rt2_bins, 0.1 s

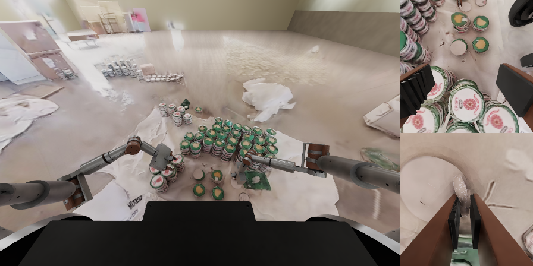R 494 -306 25, 0 0 -100, 100 1 0, 10. L 494 176 271, -5 -57 -82, -100 9 0, 72. Base. Camera 153 0 964, 67 0 -75, 0 -100 1

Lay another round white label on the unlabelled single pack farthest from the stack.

0 127 128 144 128 128 128 255 128 128 128 128 128 128 1 128 128 128
